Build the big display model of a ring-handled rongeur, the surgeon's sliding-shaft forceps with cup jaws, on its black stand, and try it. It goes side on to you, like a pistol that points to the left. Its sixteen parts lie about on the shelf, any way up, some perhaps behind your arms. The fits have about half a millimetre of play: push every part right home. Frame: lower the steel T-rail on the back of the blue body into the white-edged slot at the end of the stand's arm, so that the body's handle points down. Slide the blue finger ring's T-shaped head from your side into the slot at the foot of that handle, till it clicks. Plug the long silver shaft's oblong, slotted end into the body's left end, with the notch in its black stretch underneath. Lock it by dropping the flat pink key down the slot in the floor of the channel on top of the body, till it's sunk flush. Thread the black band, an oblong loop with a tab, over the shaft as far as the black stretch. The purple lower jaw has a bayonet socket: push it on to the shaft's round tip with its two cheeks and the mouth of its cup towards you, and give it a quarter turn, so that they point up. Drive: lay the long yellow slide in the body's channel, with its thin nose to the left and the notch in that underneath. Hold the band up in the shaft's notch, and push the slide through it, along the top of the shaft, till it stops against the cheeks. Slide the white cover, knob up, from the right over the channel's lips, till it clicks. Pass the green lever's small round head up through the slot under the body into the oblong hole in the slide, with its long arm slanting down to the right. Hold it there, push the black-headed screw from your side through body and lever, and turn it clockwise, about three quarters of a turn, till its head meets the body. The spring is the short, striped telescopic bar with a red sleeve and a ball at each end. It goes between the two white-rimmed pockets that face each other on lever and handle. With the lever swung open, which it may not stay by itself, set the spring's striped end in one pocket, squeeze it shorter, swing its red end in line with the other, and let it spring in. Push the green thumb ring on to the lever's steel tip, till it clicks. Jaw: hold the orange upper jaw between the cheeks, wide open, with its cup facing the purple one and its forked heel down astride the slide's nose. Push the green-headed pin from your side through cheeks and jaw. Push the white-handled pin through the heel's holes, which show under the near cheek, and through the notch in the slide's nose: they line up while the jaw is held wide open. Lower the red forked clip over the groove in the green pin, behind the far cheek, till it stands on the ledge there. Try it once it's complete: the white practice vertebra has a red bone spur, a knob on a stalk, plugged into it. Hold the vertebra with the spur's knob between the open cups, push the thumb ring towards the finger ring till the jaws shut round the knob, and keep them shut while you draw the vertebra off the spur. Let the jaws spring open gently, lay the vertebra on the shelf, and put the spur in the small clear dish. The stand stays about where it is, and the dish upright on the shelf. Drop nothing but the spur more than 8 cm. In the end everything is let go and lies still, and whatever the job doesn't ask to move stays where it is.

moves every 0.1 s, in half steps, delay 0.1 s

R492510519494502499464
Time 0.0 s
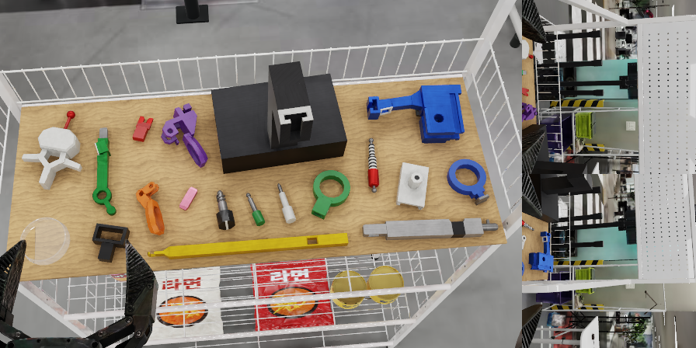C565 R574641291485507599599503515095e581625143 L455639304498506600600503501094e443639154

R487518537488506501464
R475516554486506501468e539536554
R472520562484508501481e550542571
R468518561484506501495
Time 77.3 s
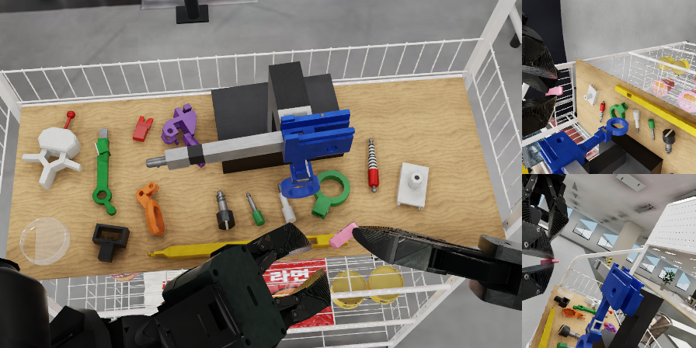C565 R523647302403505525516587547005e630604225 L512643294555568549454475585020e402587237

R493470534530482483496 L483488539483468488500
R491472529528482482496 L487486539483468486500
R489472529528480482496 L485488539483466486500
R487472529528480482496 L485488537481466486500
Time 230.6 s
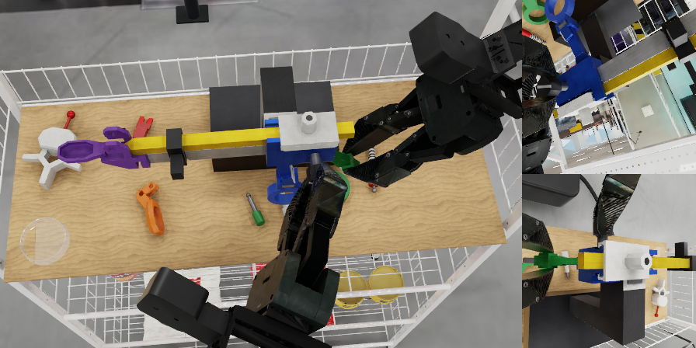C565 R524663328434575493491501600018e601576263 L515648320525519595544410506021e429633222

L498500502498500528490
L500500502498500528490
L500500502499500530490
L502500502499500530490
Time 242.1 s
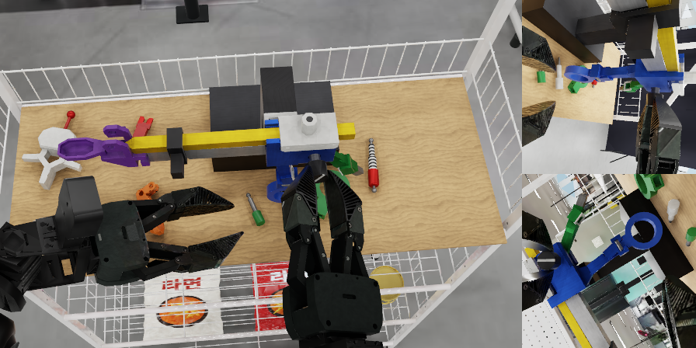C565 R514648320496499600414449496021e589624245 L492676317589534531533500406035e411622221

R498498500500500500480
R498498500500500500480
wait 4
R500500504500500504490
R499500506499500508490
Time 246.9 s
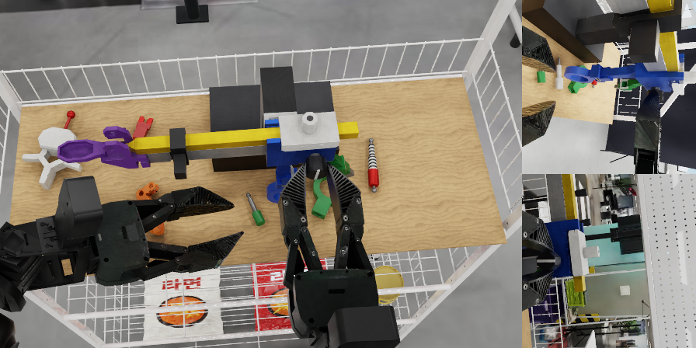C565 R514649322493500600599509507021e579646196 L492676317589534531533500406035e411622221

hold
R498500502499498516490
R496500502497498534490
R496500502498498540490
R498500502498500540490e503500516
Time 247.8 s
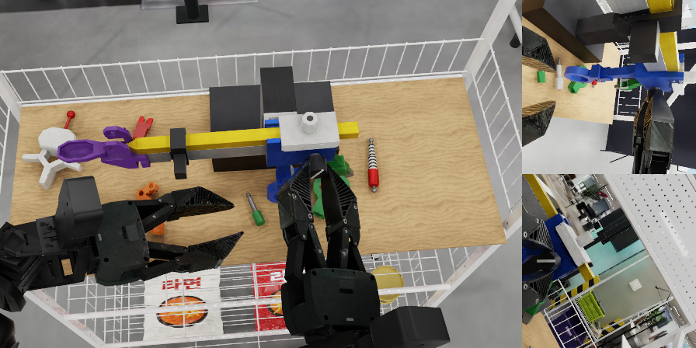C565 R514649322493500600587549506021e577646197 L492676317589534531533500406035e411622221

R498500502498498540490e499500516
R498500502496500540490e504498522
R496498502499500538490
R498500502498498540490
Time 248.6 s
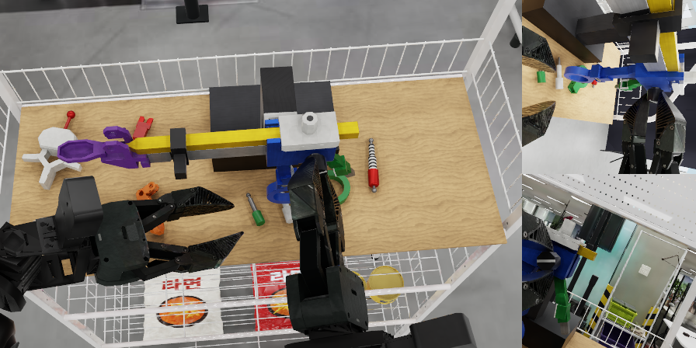C565 R513649322493499600541591504021e572646199 L492676317589534531533500406035e411622221

R498500502496500540490
R498500500496500540490e499500508
R498500500496498540490e507500515
R498498502498498540490
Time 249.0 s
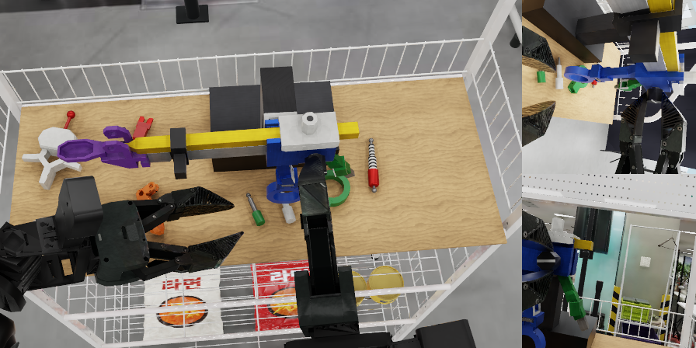C565 R513649322494498600516599503021e570646198 L492676317589534531533500406035e411622221

R498498502498500540490
R500500502496500540490
R500500502496498542490e510500503
R500498502496498542490e515500507
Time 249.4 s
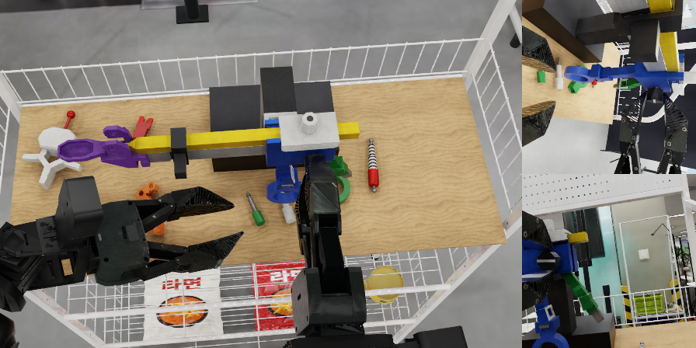C565 R513648322494498600483598501021e569646196 L492676317589534531533500406035e411622221

R500498502498498540490
R500498502498498540490
R500500502496500540490e505500494
R500500502496500542490e510500501
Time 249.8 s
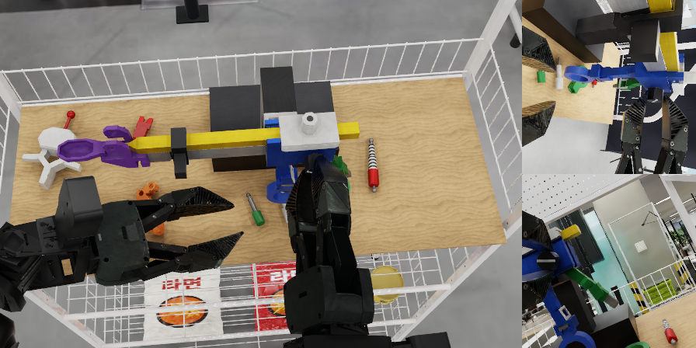C565 R513648322494498600455589499021e570646195 L492676317589534531533500406035e411622221

R500498502498498540490
R500500502498498540490
R500500500496498542490
R502500500496498542490e512500499
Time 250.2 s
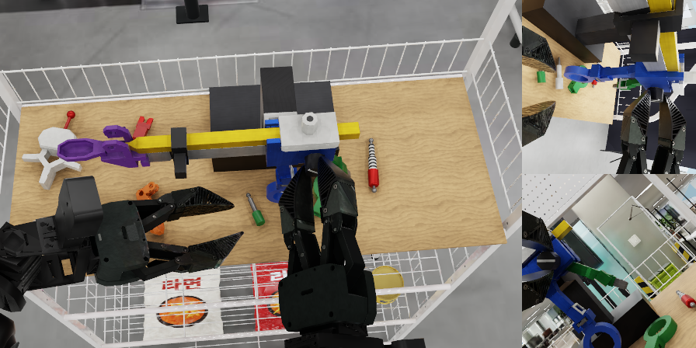C565 R513648322495498600431572498022e571646194 L492676317589534531533500406035e411622221

R502500500498500542490e518500506
R500500502499500538490
R502500502499500538490
R502500502497498538490
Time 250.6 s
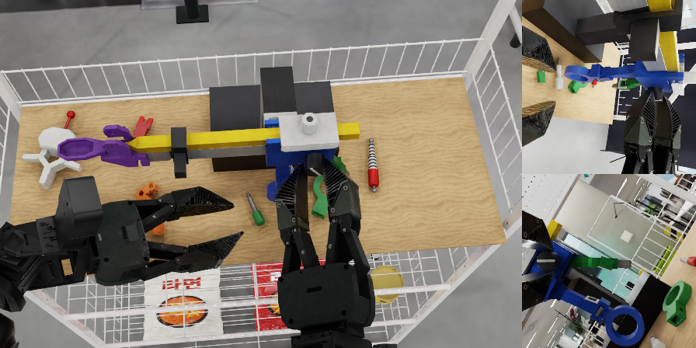C565 R514648323495498600414552497022e572646193 L492676317589534531533500406035e411622221

R502500500497498530490e515500507
R500500500498500524490e519500512
R500500500501500510490
hold
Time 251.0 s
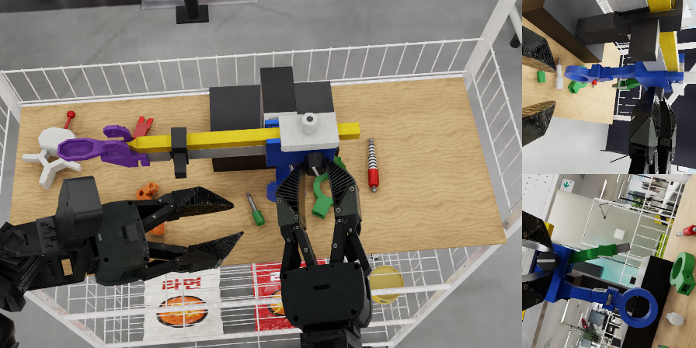C565 R514648323495499600405530496021e573646193 L492676317589534531533500406035e411622221

hold
hold
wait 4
R500500500500500500514
R500500500500500500507
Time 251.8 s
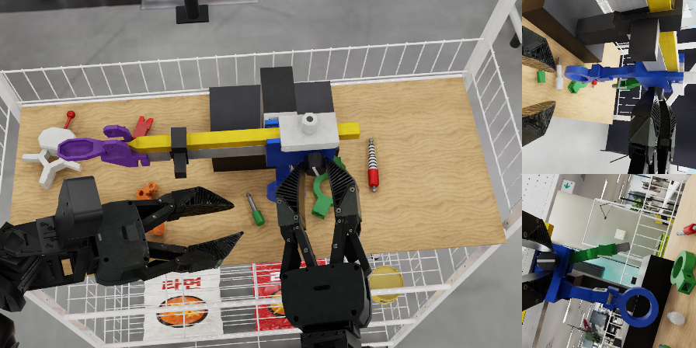C565 R514648323495498600405530496022e573646193 L492676317589534531533500406035e411622221

R500500500500500500505
hold
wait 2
R500502500501500492500
R500502500499500486500
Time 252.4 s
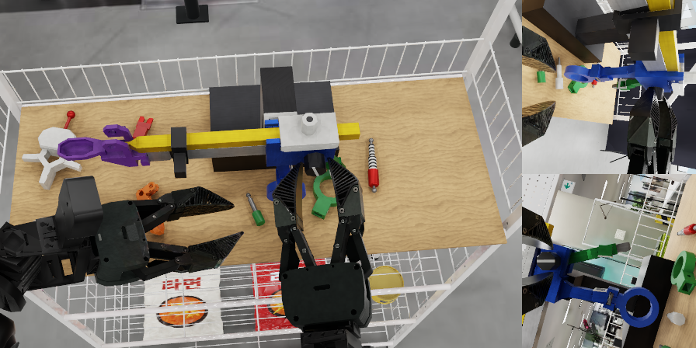C565 R514648323495498600405530496028e573646193 L492676317589534531533500406035e411622221

R500498500502500476500
R496494500503500470500
R496496500503500466500
R494494499503498464500e527496539
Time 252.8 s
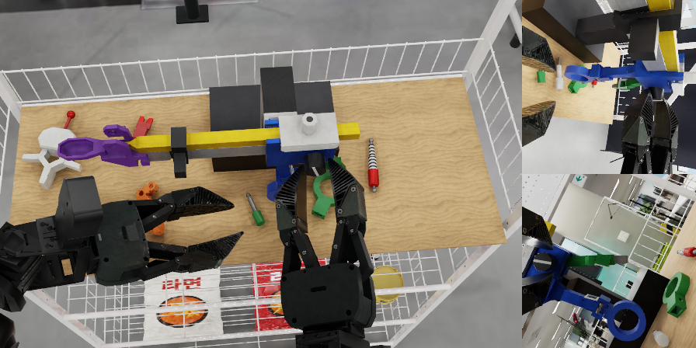C565 R514649323496498600412547497028e575646196 L492676317589534531533500406035e411622221

R496496500503498462500e532494545
R494492501503498462500
R492494499503500462500
R494496499503500462500
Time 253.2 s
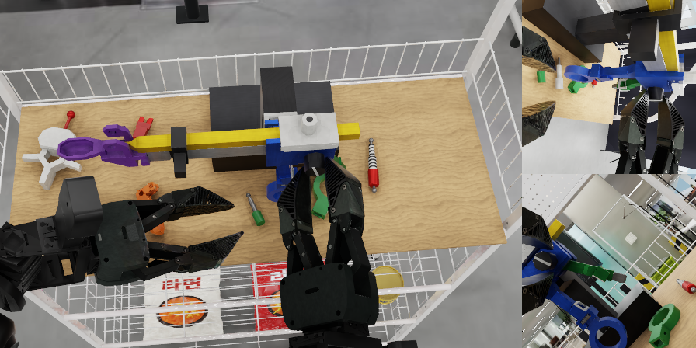C565 R514649323495498600428570498028e579645203 L492676317589534531533500406035e411622221

R494498499503498464500
R496500500503498466500
R496498500502500474500
R496500500502500480500e507492531
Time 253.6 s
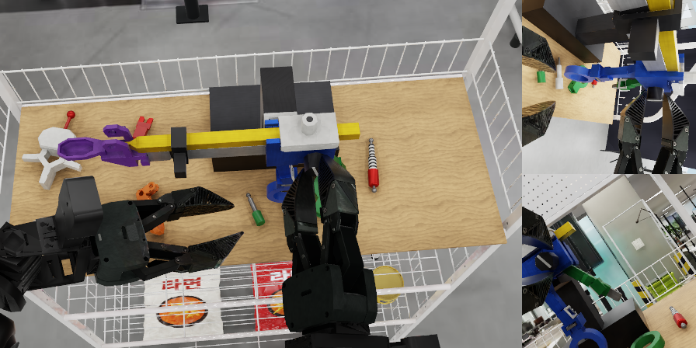C565 R514648323494497600447585500028e581644208 L492676317589534531533500406035e411622221

R496500500501500490473e508494523
R498496500500500496473
R498498500500498500480
R498500500500498500480
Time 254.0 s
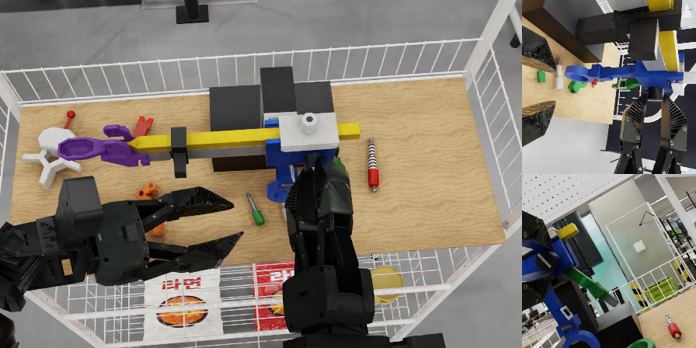C565 R514648323495497600453588500021e581643212 L492676317589534531533500406035e411622221

R498500500500500500480
hold
hold
hold
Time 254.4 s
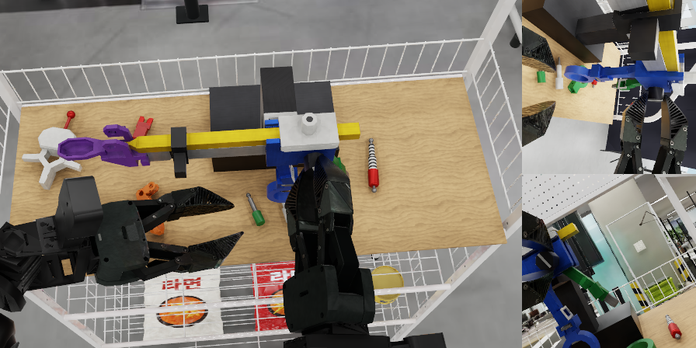C565 R514648323494497600453588500022e582643212 L492676317589534531533500406035e411622221

hold
R500500500499500506490
R500500500499500510490
R500500500498500520490
R500500500498500528490
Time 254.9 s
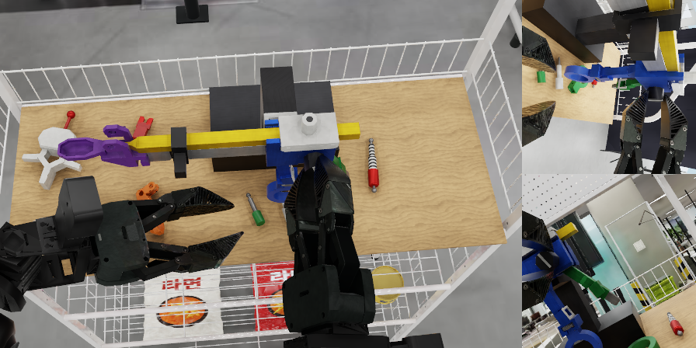C565 R514648323494497600451587500022e581643211 L492676317589534531533500406035e411622221

R500500500497500536490
R500500500496500540490
R500500500496498540490
R502500500498498540490e500504478
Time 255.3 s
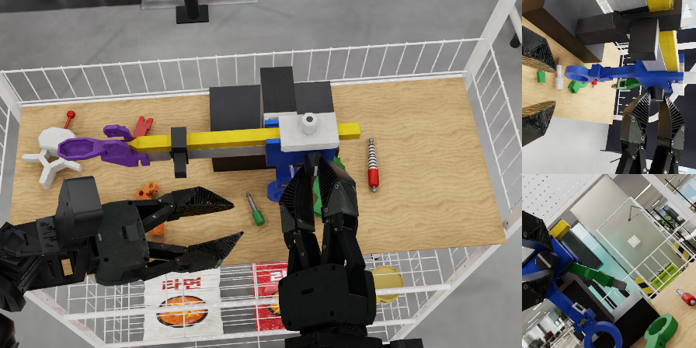C565 R514648323495497600430571499022e580645205 L492676317589534531533500406035e411622221

R502500500498500540490
R500500500496500540490
R500500500496500540490
R502500500496500540490
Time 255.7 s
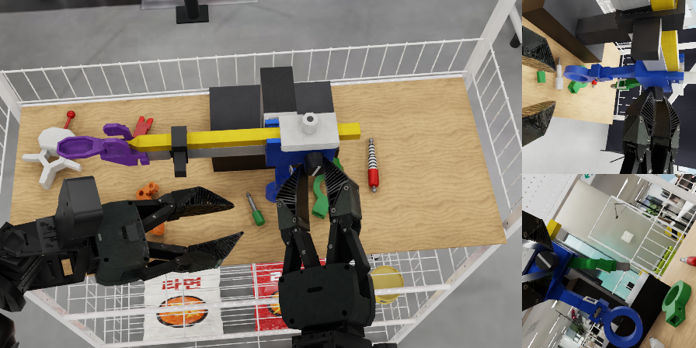C565 R514648323495497600412548497022e579645200 L492676317589534531533500406035e411622221

R500500500497500538490e471504465
R500500500499500536490e465504463
R502500500497500530490
R502500500498500522490
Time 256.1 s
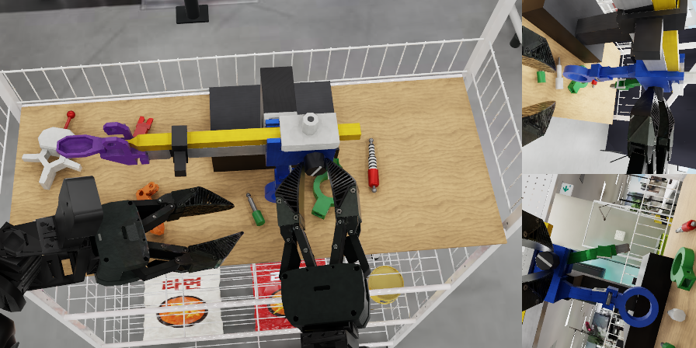C565 R514648323496497600403525497022e575646195 L492676317589534531533500406035e411622221

R500500500499500512490
hold
hold
hold
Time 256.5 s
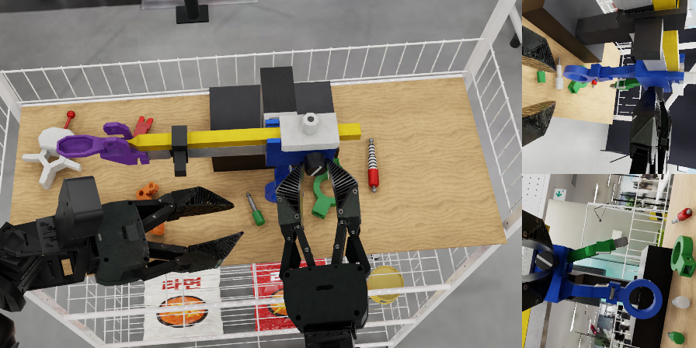C565 R514648323496498600402518496022e574646193 L492676317589534531533500406035e411622221

R500500500500500502514
R500500500500500500510
R500500500500500500508
hold
hold
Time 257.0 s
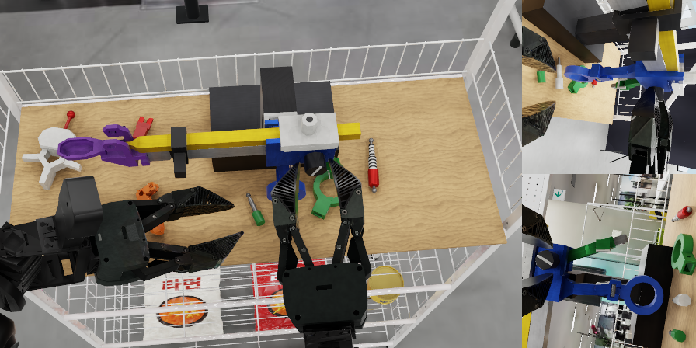C565 R514648323496498600402517496030e574646193 L492676317589534531533500406035e411622221

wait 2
R502502478
R504502456
R506508456499488486500
R511508471500478474500
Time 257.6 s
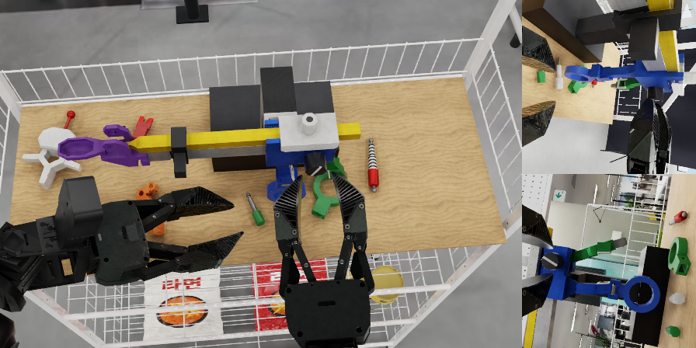C565 R514648319496498600402517497031e575646190 L492676317589534531533500406035e411622221

R517508487501476470492e558490485
R516506497501476470492e547490488
R522510504501476470493
R522508506501476468500
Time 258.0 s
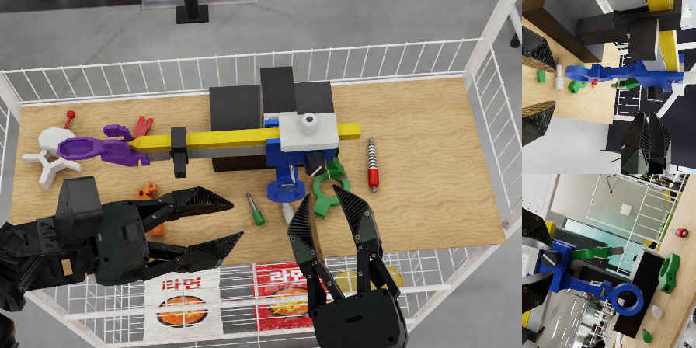C565 R515651315479501598409536480026e586644187 L492676317589534531533500406035e411622221

R520504506503474468500e551484509
R518502506503474468500e544484506
R522510504501476468500
R520508506501476468500
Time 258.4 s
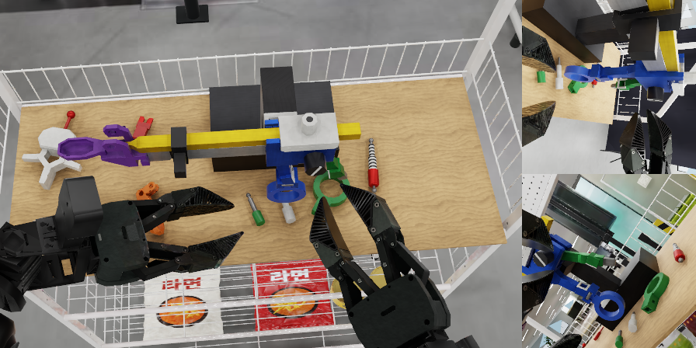C565 R519654316459509591427557462023e599640190 L492676317589534531533500406035e411622221

R519502508503474468500
R519502508503474468500e546474526
R517504508503474468500e540476524
R517506508503476470500
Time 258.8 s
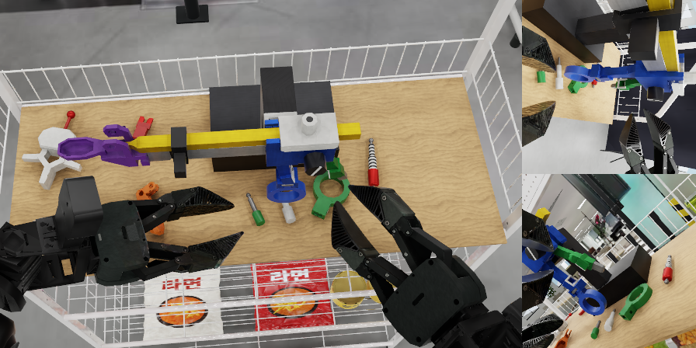C565 R522656316446520582451571450023e610634196 L492676317589534531533500406035e411622221

R521506508503476468500
R519506508503474468500
R519506508503474468500
R520510506501474466500
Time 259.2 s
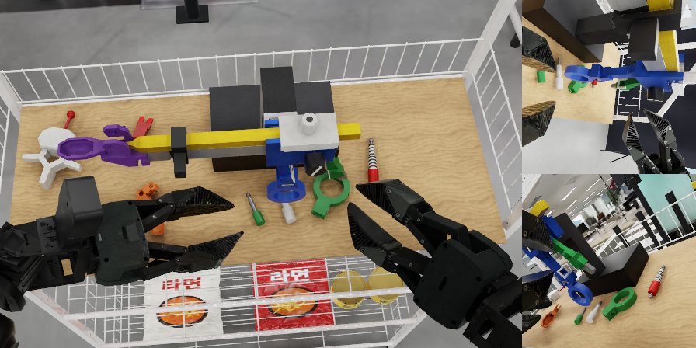C565 R525658316437532571477580444023e618628203 L492676317589534531533500406035e411622221

R518510506501474466500
R517508508501474468500
R517510508501474468500
R519510508503474468500e509478537
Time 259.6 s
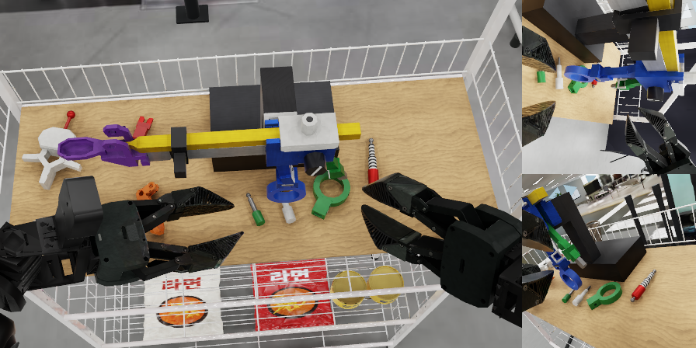C565 R528660317434547558507581442023e624621211 L492676317589534531533500406035e411622221

R519512510503474468500e503482538
R519514514501476470500
R518514520501474468500
R516518520501474468500
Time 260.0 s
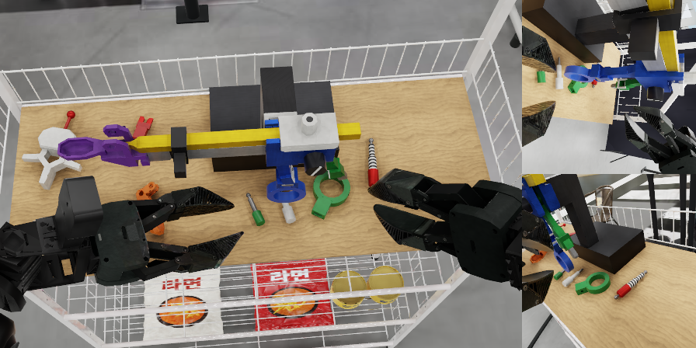C565 R531663317436560548532578446023e624617218 L492676317589534531533500406035e411622221

R514518525501474468500
R510522525501474470500
R509522531501474470500
R509526531501474470500
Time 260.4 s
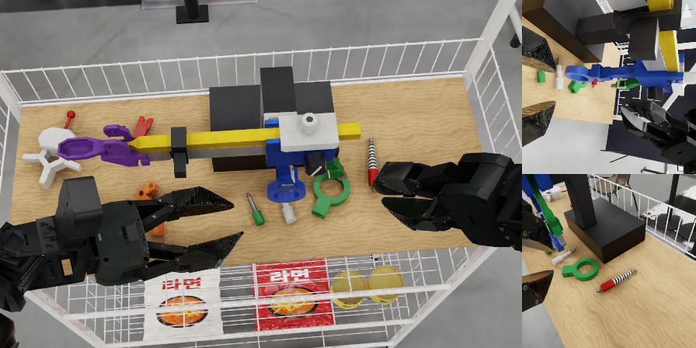C565 R534668321443574536559567455023e621614229 L492676317589534531533500406035e411622221

R509524533501474470500
R511526531501474468500
R509526533501474468500
R509526531499474468500
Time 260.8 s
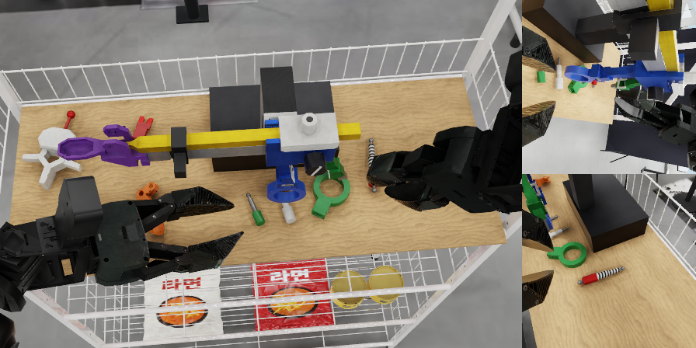C565 R536674327456587525582550471023e611610244 L492676317589534531533500406035e411622221

R511524531499476468500
R511520529500478472500
R508514521500486482500
R509512517499488486500
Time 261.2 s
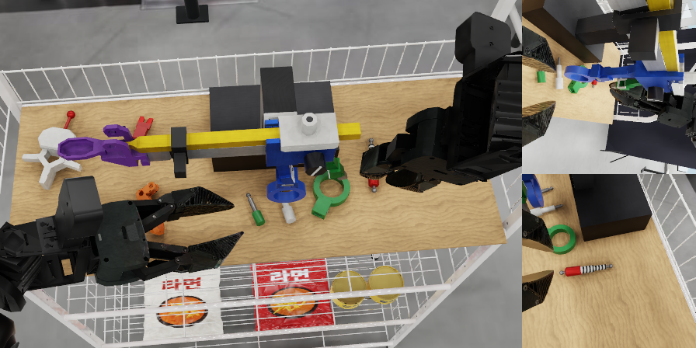C565 R537679331470594518593533485023e600605254 L492676317589534531533500406035e411622221

R509512515499488484500
R505508514499490486500
R503508512501490488500
R505506508501494492500
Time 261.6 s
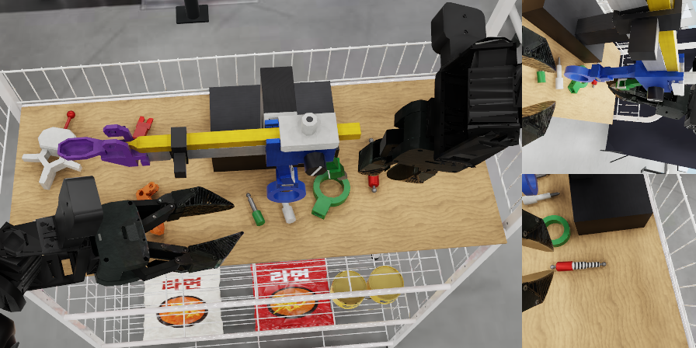C565 R538682334479597516597522493023e591601260 L492676317589534531533500406035e411622221

R503506508501494492500
R505508510499490490500
R501506508499492490500
R503500506501498494500
